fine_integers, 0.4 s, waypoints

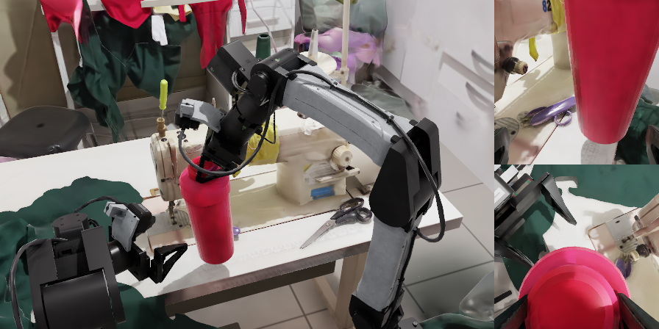R 281 0 277, 22 52 -82, 91 -41 -1, 58. L 274 88 138, 41 -90 -15, -91 -42 2, 98. Camera -459 171 888, 74 -25 -63, -32 -95 0
28125,-42,27682,-22808,-14752,-6977,5781,27403,8762,13794,16558,-10461,14042,9784

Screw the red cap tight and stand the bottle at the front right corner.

28530,-26,27495,-23090,-14800,-7107,1709,26734,8486,14207,16103,-10666,14093,9810
